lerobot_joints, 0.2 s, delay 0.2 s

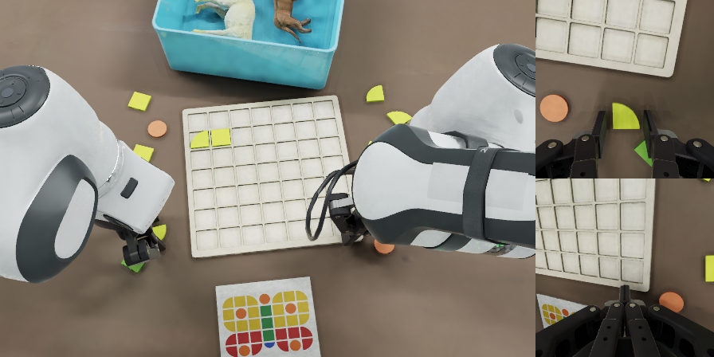R joints 7 0 30 -145 39 149 -4, 355 -73 26, -6 36 -93, 17 -92 -36, 0. L joints -19 -11 -21 -159 -29 157 61, 345 172 13, 7 -20 -98, -95 -33 0, 38. Camera -2 1 860, 46 3 -89, 7 -100 0
{"right_j1.pos": 6.8, "right_j2.pos": 0.1, "right_j3.pos": 30.4, "right_j4.pos": -145.2, "right_j5.pos": 38.9, "right_j6.pos": 149.3, "right_j7.pos": -4.1, "right_grip.pos": 0, "left_j1.pos": -18.8, "left_j2.pos": -10.8, "left_j3.pos": -20.9, "left_j4.pos": -159.0, "left_j5.pos": -28.6, "left_j6.pos": 156.8, "left_j7.pos": 60.7, "left_grip.pos": 43}

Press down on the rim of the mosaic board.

{"right_j1.pos": 7.0, "right_j2.pos": 2.3, "right_j3.pos": 30.7, "right_j4.pos": -145.7, "right_j5.pos": 40.3, "right_j6.pos": 152.3, "right_j7.pos": -6.0, "right_grip.pos": 0, "left_j1.pos": -18.6, "left_j2.pos": -12.6, "left_j3.pos": -20.9, "left_j4.pos": -159.2, "left_j5.pos": -27.9, "left_j6.pos": 154.8, "left_j7.pos": 60.0, "left_grip.pos": 43}
